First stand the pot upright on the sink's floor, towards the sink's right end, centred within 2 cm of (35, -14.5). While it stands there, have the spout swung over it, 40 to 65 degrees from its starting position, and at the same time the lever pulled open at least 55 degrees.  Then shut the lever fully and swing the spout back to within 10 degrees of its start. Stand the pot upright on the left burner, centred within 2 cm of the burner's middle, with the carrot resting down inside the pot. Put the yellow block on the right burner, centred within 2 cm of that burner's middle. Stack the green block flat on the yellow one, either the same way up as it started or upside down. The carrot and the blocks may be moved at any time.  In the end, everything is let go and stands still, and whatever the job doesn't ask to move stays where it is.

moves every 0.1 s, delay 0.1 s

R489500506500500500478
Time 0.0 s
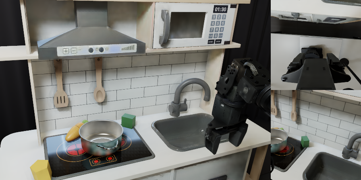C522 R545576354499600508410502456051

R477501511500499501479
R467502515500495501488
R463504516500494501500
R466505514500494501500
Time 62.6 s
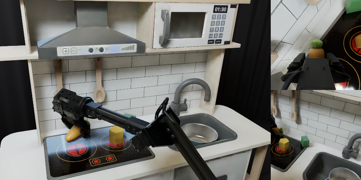C522 R459603410507586550415479548050

R500499500500500500460
R500500500500500500460
R500500500500500500463
R500500500500500500464
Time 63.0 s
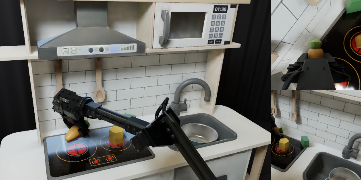C522 R459603410507586550415479548036

R500499500500500500464
R500500500500500500464
R501491500
R503482501
R514482503499499500490
R524483506498499499490
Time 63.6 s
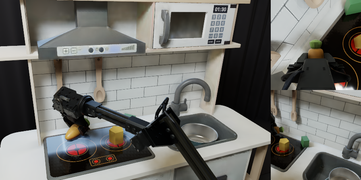C522 R460599410507586551414479547036

R534482508497499499490
R538483511497498500490
R541483513497499500490
R540483513498500500490
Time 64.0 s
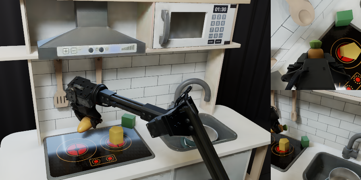C522 R471594411506587548411483542036

R540486512498500500490
R541489512497499500490
R542491512497499500490
R543495511497500500490
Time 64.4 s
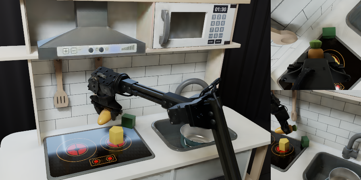C522 R483590413506589546409486538036

R543497510497500500490
R543501510497500500490
R543503509497500500490
R543504508497500499490
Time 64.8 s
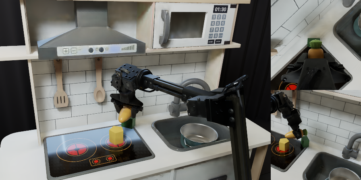C522 R497590416506590543407489535036

R543505508498500500490
R543506508498500500490
R543506508497500500490
R543507508497500500490
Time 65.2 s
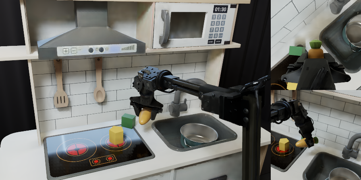C522 R513594418506592540405493530036

R543507508497500499490
R543507507497500499490
R543507507498501500490
R544508507497501500490
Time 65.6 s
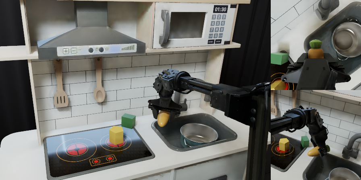C522 R527597421506593537404496526036

R543508506497500500490
R542511506498500500490
R542513506498500499490
R543514506497501499490
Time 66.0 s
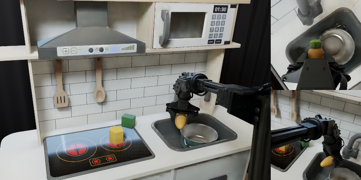C522 R540599423506593535402498522036

R529510504497502500490
R526516503497502501490
R527520503497500500490
R524517502497502500490
